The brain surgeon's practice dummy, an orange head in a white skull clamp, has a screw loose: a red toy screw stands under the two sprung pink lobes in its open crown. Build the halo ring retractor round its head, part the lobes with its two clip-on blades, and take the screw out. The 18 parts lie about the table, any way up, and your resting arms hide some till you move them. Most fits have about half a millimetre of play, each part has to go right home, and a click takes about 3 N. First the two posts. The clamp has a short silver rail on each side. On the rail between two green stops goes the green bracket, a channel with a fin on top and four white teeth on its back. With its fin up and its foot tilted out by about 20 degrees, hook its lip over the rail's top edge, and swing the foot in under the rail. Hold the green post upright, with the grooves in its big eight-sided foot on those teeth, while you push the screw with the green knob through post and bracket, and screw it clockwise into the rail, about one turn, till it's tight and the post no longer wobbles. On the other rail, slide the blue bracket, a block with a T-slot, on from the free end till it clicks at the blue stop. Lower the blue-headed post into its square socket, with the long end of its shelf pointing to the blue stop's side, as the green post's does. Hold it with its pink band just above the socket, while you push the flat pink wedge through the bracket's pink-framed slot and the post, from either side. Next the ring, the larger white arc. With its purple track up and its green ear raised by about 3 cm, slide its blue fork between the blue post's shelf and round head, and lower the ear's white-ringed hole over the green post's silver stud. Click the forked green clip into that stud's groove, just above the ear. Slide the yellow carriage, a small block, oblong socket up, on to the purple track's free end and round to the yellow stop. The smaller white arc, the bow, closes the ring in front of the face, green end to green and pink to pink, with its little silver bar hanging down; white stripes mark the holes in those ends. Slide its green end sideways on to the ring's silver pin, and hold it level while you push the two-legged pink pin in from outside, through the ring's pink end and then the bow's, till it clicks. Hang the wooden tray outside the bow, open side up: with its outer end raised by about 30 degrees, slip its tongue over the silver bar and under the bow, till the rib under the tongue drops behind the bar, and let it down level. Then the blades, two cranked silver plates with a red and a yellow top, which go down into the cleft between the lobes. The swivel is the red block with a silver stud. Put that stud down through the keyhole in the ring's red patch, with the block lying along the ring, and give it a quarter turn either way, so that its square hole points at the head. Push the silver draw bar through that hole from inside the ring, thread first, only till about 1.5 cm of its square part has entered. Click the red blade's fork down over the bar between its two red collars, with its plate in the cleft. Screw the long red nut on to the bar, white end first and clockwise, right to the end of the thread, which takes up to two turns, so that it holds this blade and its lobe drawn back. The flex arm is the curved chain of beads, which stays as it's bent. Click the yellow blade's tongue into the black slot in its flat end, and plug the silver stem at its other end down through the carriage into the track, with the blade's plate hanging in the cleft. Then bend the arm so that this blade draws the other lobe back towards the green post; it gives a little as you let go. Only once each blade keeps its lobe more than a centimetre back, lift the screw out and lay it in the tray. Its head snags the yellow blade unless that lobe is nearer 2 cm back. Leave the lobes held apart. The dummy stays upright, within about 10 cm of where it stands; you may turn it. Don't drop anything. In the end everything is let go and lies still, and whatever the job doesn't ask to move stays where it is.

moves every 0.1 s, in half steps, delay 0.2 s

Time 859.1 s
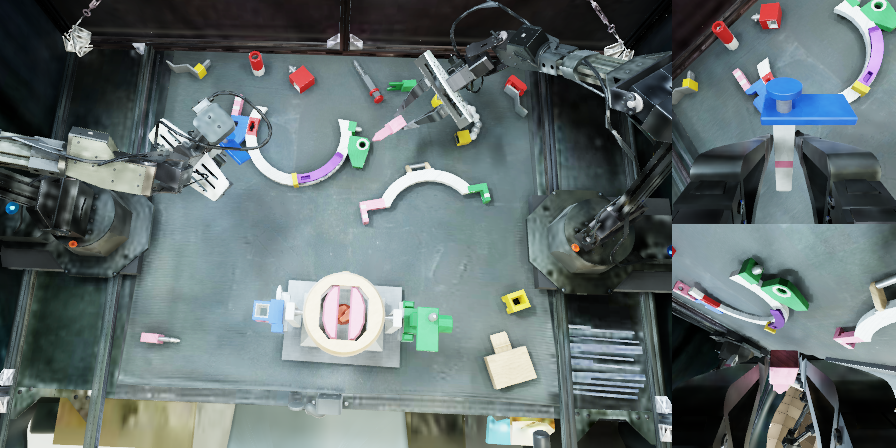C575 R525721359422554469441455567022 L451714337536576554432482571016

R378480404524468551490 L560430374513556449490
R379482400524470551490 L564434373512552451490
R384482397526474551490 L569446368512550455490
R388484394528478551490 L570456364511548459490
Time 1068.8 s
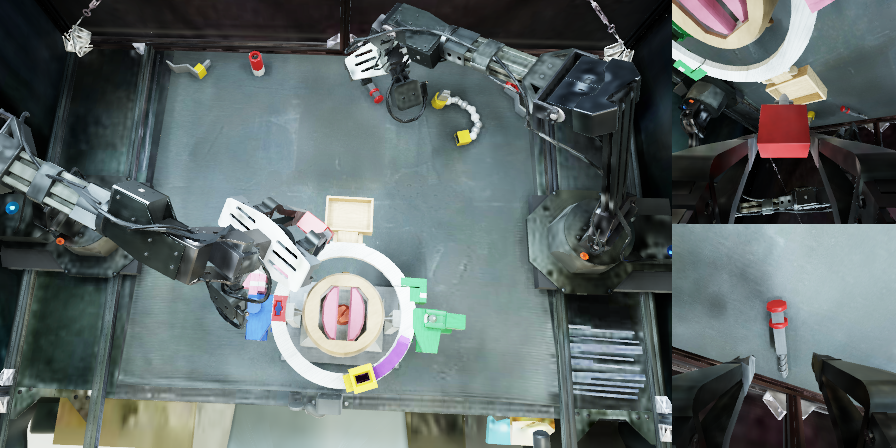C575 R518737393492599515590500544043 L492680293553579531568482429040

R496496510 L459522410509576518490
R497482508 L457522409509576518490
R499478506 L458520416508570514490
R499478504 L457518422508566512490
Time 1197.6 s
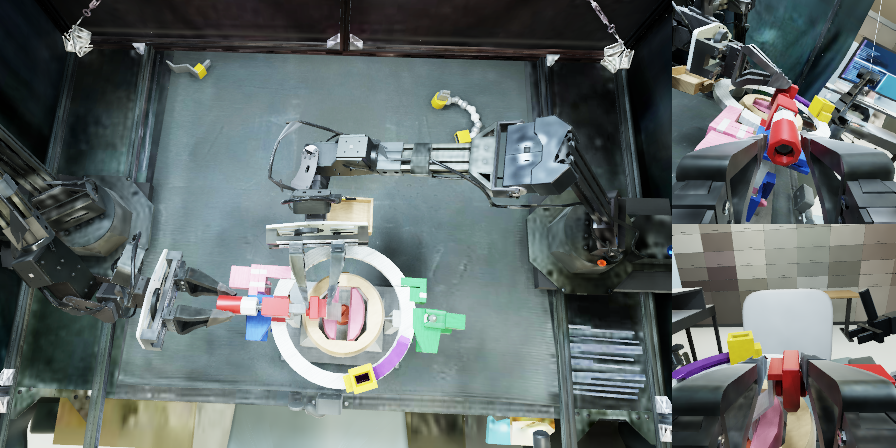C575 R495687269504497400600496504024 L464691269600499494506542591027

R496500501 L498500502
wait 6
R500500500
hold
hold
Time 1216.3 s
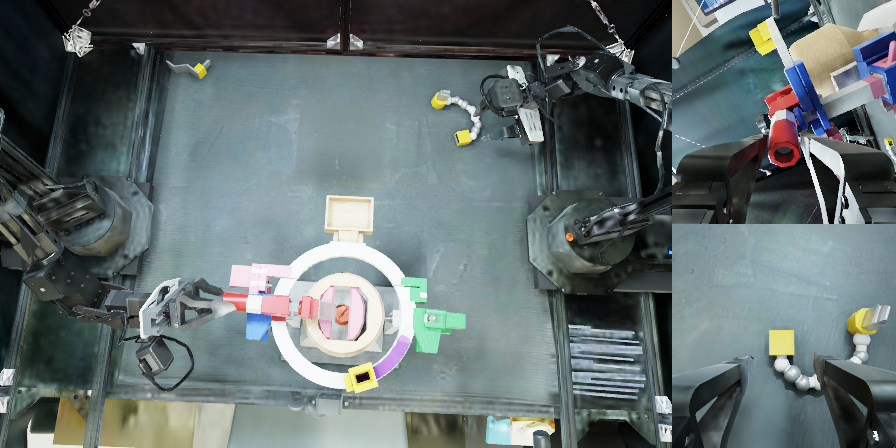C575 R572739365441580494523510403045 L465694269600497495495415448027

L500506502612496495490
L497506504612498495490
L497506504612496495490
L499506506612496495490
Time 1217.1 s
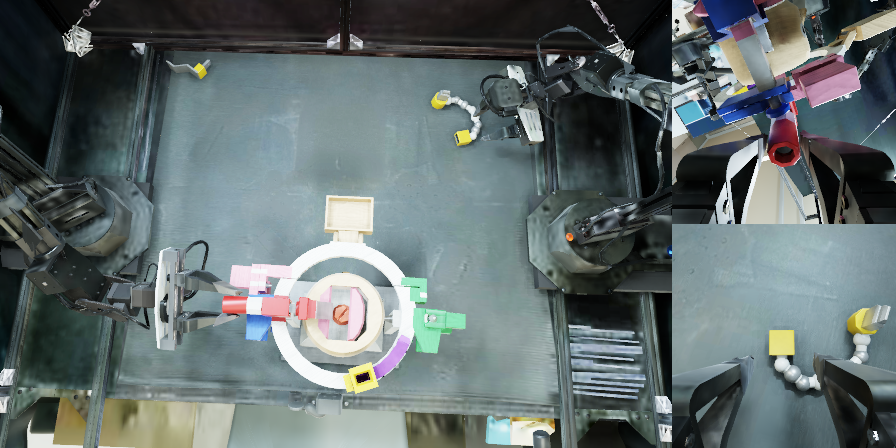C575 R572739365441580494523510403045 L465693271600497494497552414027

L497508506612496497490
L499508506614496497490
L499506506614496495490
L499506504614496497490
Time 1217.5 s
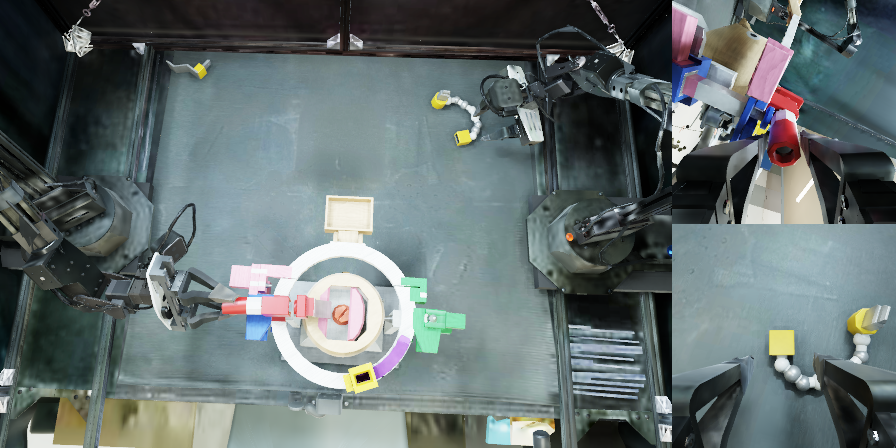C575 R572739365441580494523510403045 L465693271600497494501596471027

L499508504614496497490
L500508502614496497490
L500506500612496497490
L498506500571498500490
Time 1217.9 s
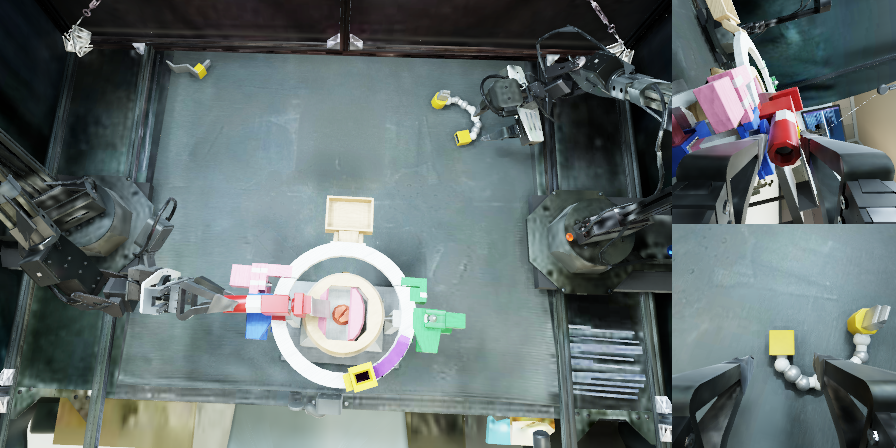C575 R572739365441580494523510403045 L465692271600497494505594535027

L500506500528498501490
L498506498
L498506498
L498506498
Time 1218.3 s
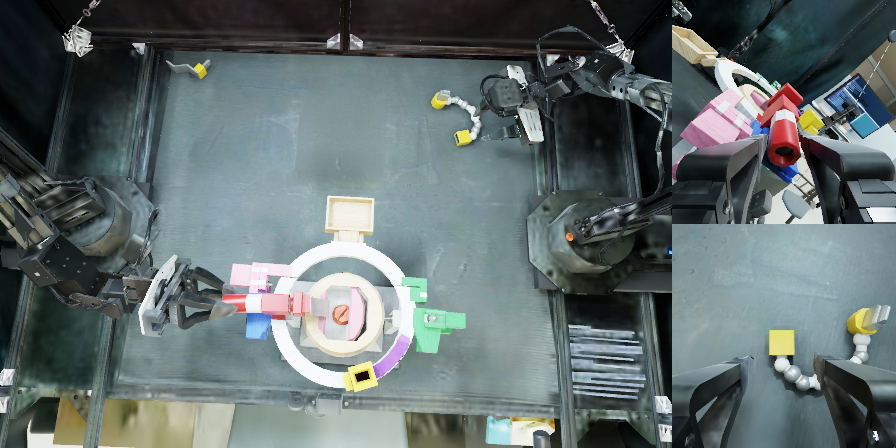C575 R572739365441580494523510403045 L465691271600497494506573568027

L500508498
L500508498
L500506500
L498506498
L498508498
L498506498
L500506498
L500506498
L498506498
L498506498
L498506498
L500506498
L500506498
L498506498
L498506498
L500506498
L500506498
L498506498
L498506498
L498506498
L500506498502500502514
L500506498502500502512
L498506498502500502510
L499504496
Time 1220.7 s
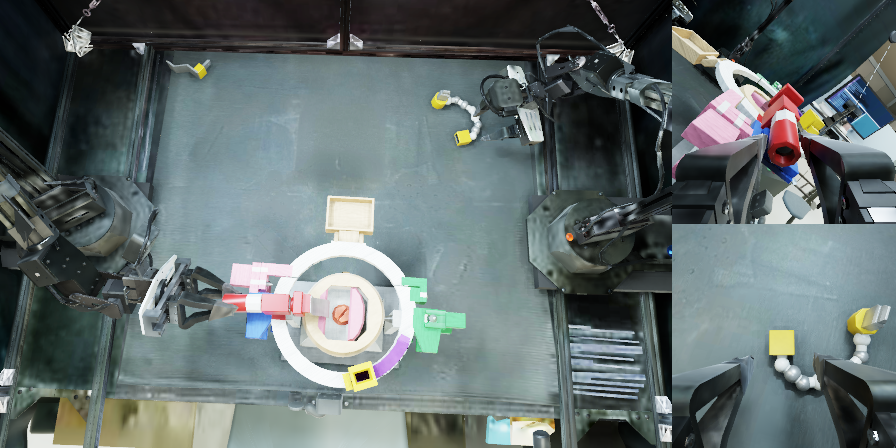C575 R572739365441580494523510403045 L465692271600497495505573568032

L499504496
L499502496
L499504494
L499502496
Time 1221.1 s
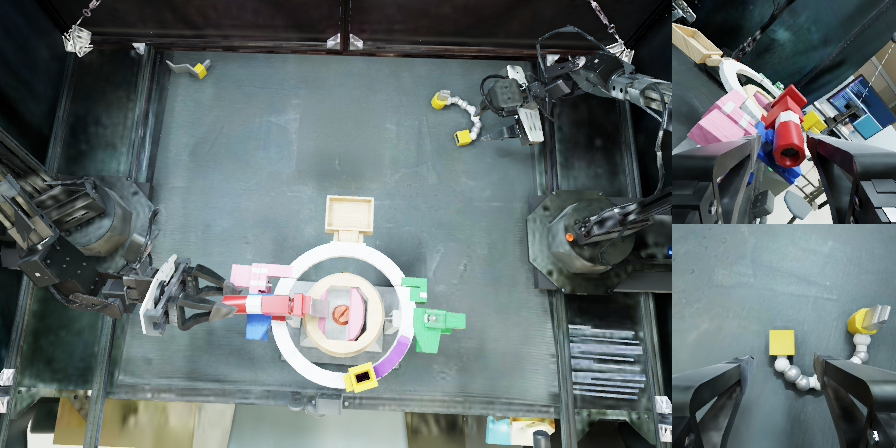C575 R572739365441580494523510403045 L465692272600498496504573568037

L499504494
L499504494
L499504494
L499504494
L499504494
L499502496
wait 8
L500500500455502502500
L502498500410504505500
L502500502386504505500
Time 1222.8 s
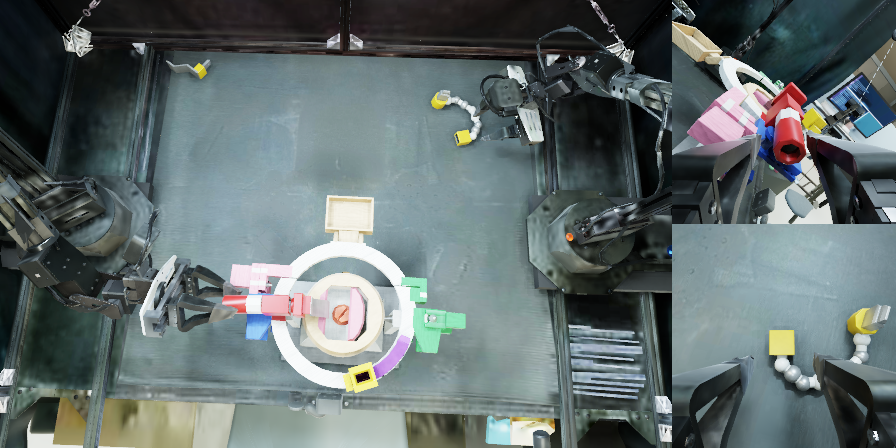C575 R572739365441580494523510403045 L465692271600498495504576565037

L501502506381502506500
L500506512383502506500
L502506514383502506500
L502508514383502506500
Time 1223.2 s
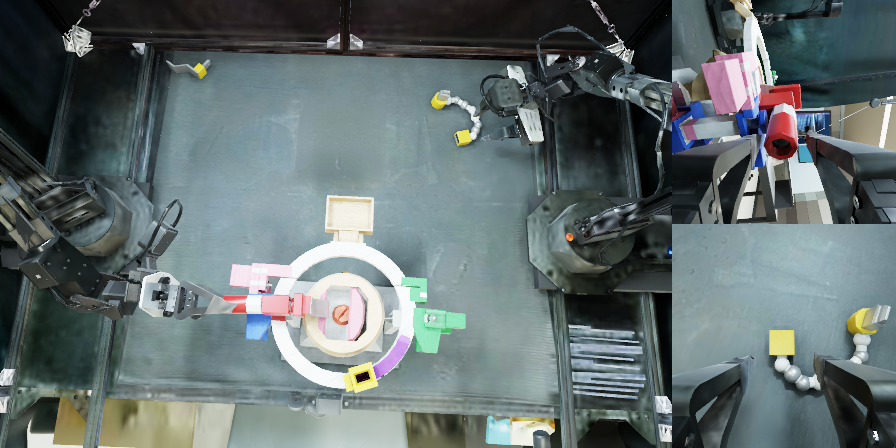C575 R572739365441580494523510403045 L465692270600498493501599489037

L502508514383500508500
L501508516428498506500
L500508514471498503500
L500506512
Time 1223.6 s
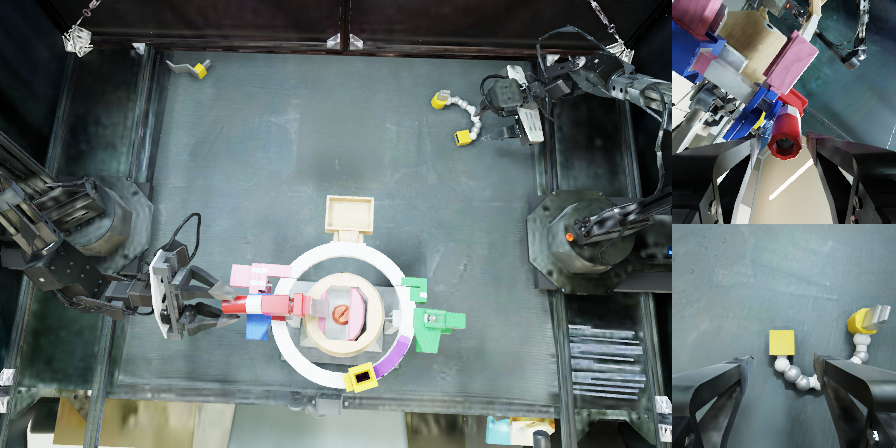C575 R572739365441580494523510403045 L465693270600498493497570429037

L500506512
L500506512
L500506512
L500506512
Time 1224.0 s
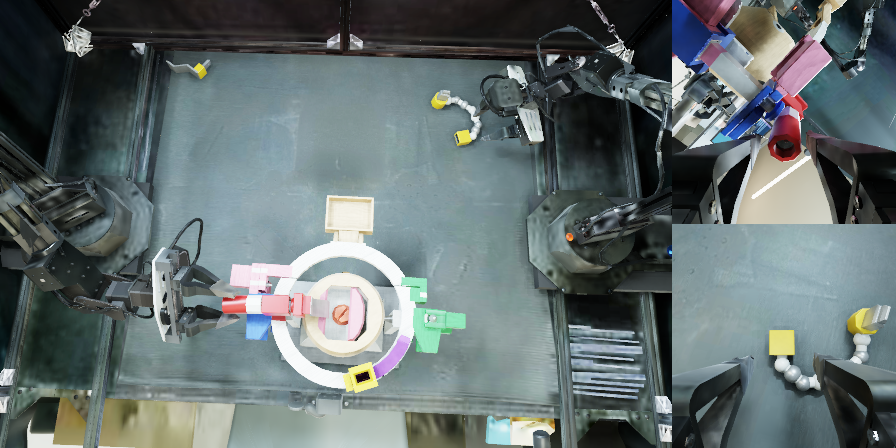C575 R572739365441580494523510403045 L465694270600498493497568427037

L500506512
L500506512
L500506512
L500506512
L500506512
L500506510
L500506512
L500504510
L500504510
L500504510
L500504510
L500504510
L500504510
L500504510
L501502508
L501500504
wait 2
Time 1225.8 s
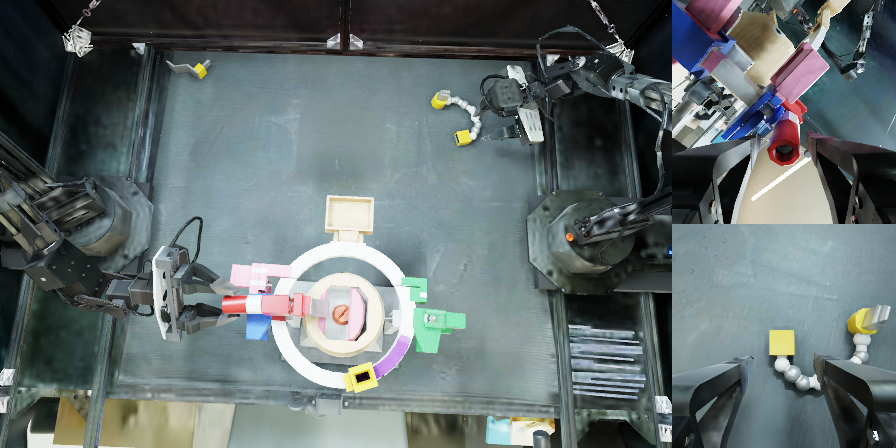C575 R572739365441580494523510403045 L465694271600498494497568427037

hold
L500498500500500498462
L500498500500500498462
L500500500500500500474
L500500500500500500474
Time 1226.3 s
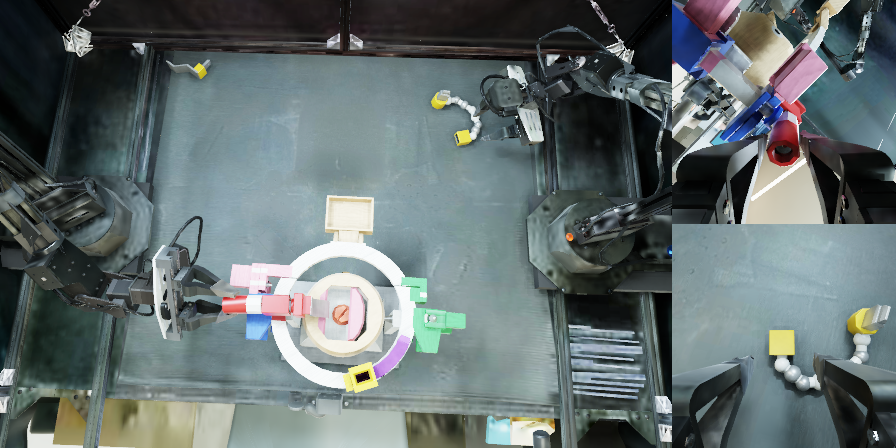C575 R572739365441580494523510403045 L465694272600498494497568427026

L500500500500500500474
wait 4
L500502500525500498490
L500500500547498498490
L500500500559498498490
L500500502561498498490
L500502502563498499490
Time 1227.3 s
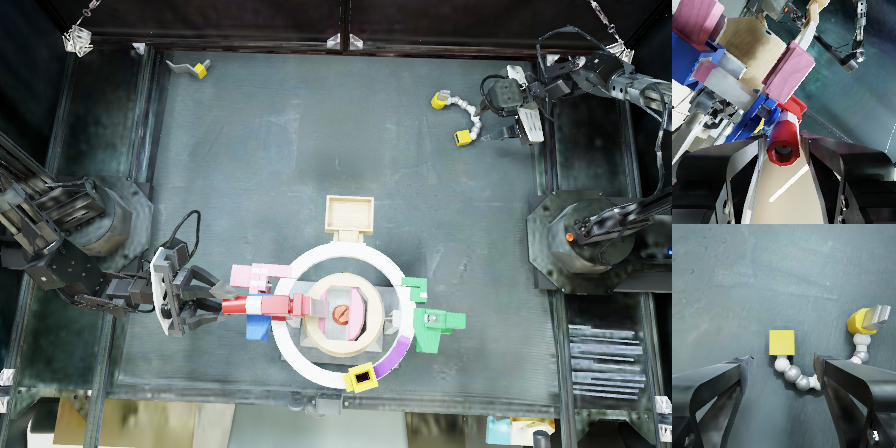C575 R572739365441580494523510403045 L465694272600497494499583445027

L500502502565498497490
L500502500563498497490
L502500500563498497490
L502500500565498497490
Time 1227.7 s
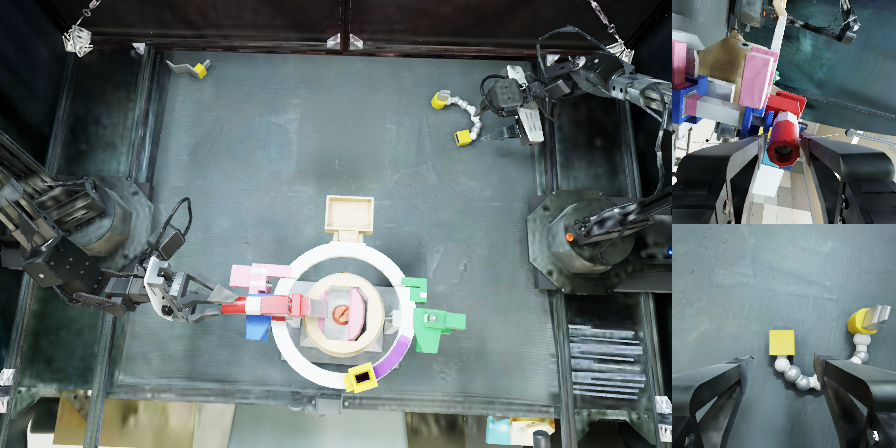C575 R572739365441580494523510403045 L465693272600497494501598480027

L500502500565498499490
L500504498565498499490
L500500500500500500490
L500500500500500500490
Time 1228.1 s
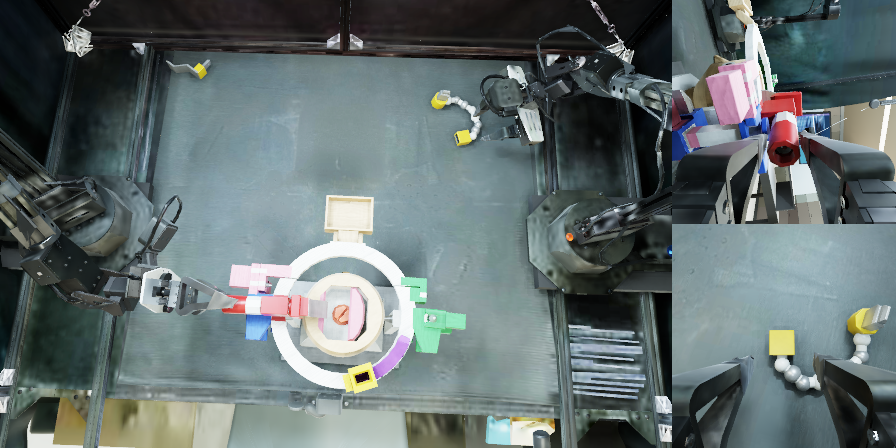C575 R572739365441580494523510403045 L465692271600497494504598519027

hold
L500502500512500500490
hold
hold
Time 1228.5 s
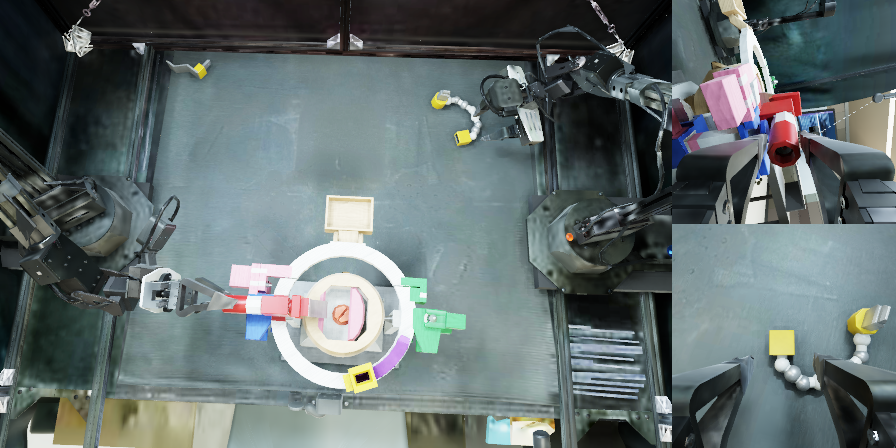C575 R572739365441580494523510403045 L465692272600497494504598517027

hold
L500502500504500501514
L500502500502500500513
L498502498502500500511
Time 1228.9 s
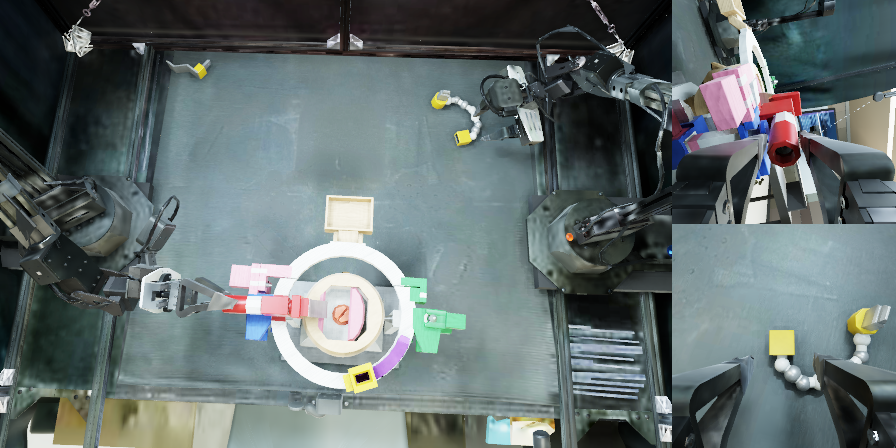C575 R572739365441580494523510403045 L465692272600497494504598518027

hold
hold
hold
hold
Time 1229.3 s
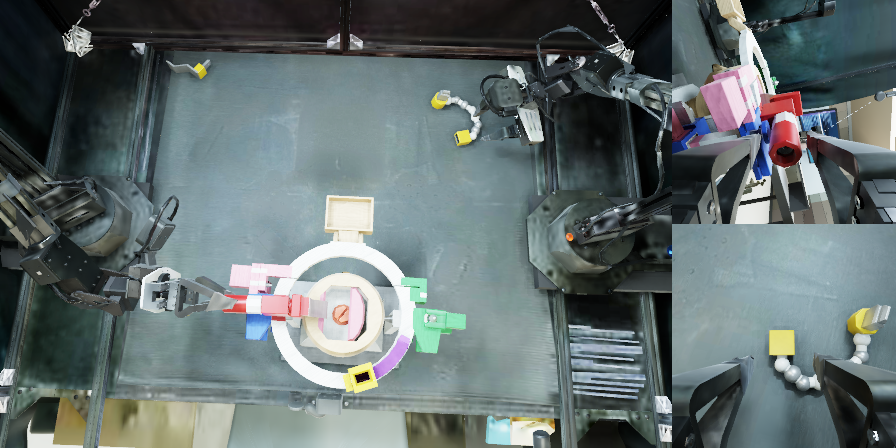C575 R572739365441580494523510403045 L465692272600497494504598519038

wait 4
L494500499
L490500500
L467500501
L449500501
L447492515492494499493
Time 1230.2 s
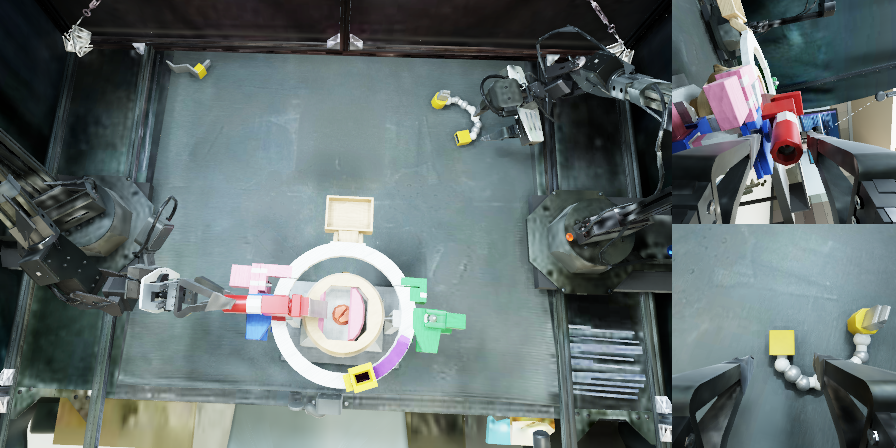C575 R572739365441580494523510403045 L463693272600498495503598520038

L454486533486486498493
L478472569472468497500
L497462599460454497500
L502460618452444496500
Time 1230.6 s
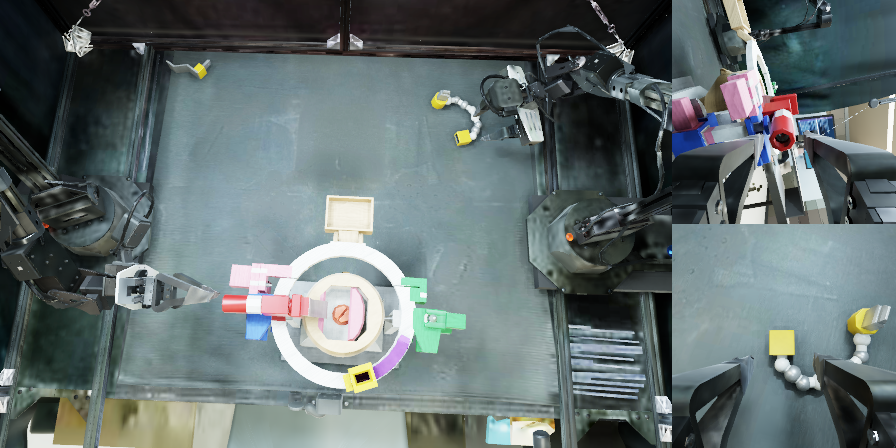C575 R572739365441580494523510403045 L455690277600496503504599514032

L499458624448438495500
L487466622450436494500
L478472620450436494500
L466484614450436496500
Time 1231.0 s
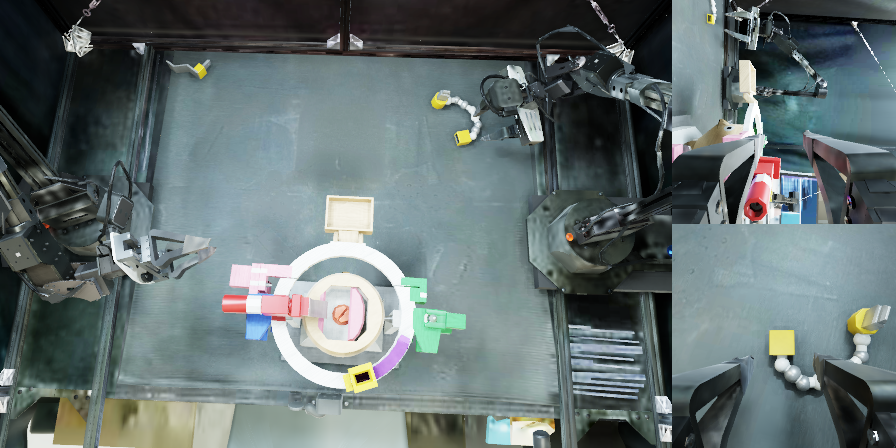C575 R572739365441580494523510403045 L454685295594499533505599491032

L459494609450436496500
L465512599452436498500
L472524593453436500500
L481540588453434500500
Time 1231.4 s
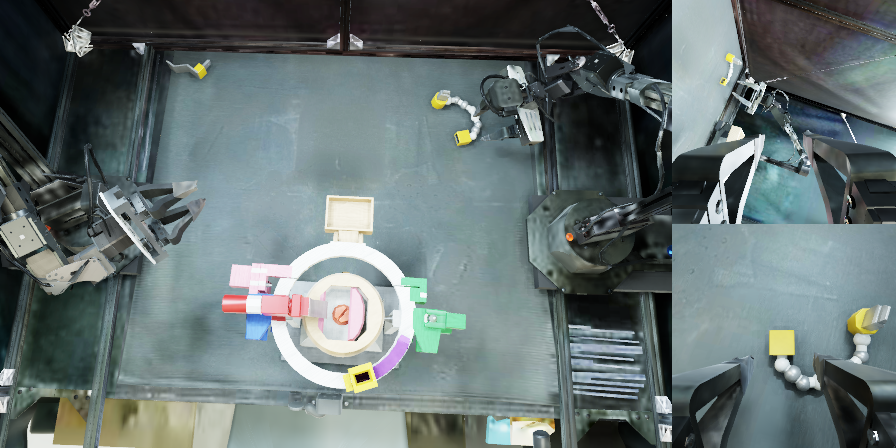C575 R572739365441580494523510403045 L447685316572513568517592465032

L489548579454434498500
L490556571454436494500
L489556567455436490500
L485554562458436487500
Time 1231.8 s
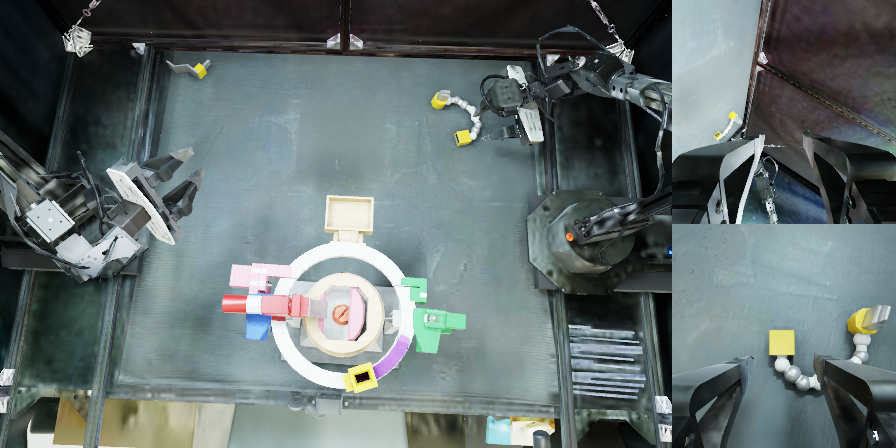C575 R572739365441580494523510403045 L443693331541534585533581452032

L484552558458434485500
L485550554461434481500
L483548552463432479500
L484546548466432476500
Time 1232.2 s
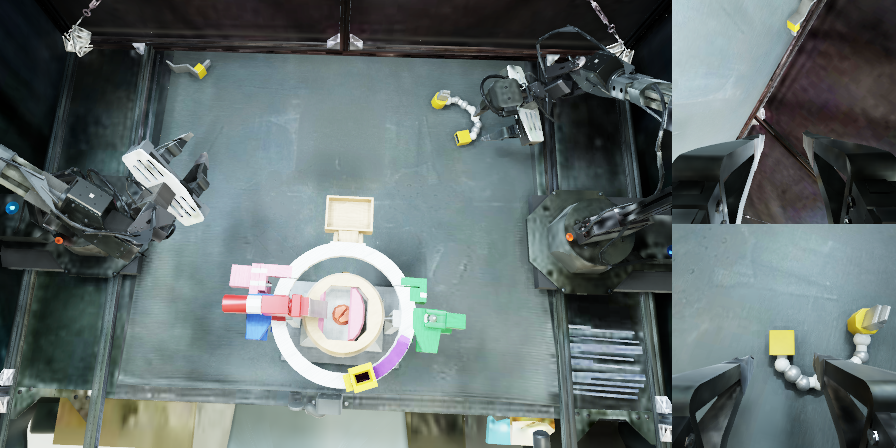C575 R572739365441580494523510403045 L439703341510552585558566452032

L484546546468430474500
L486544544471430471500
L487542542473430469500
L489540543475430467500
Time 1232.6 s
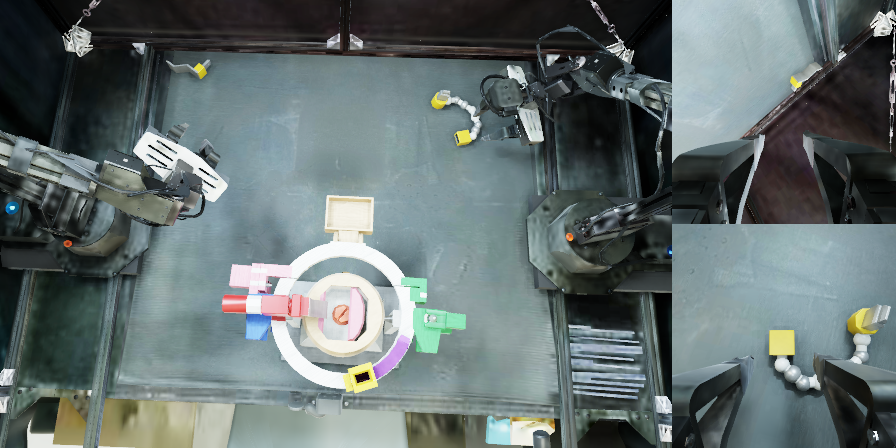C575 R572739365441580494523510403045 L435712349484568572581551471032

L491536543477430468500
L491534543481428466500
L492534545483428467500
L492532547485428467500
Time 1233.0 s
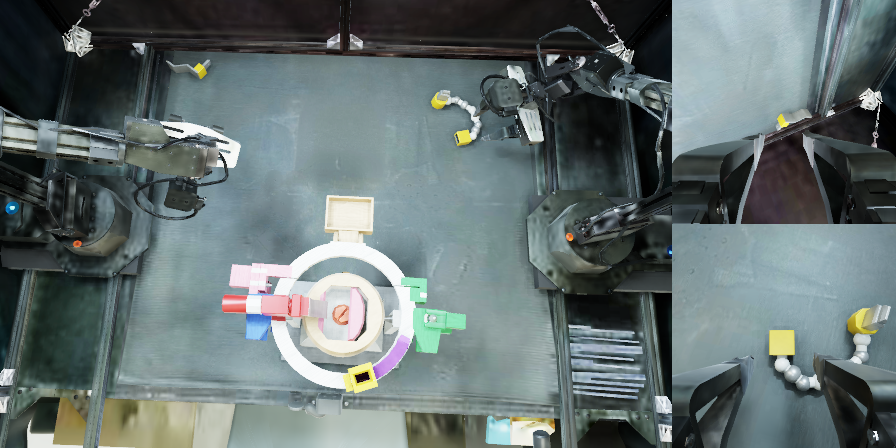C575 R572739365441580494523510403045 L432719354471579554593536498032

L494530548486426465500
L493526552490426466500
L495524556492426464500
L492522559494426464500
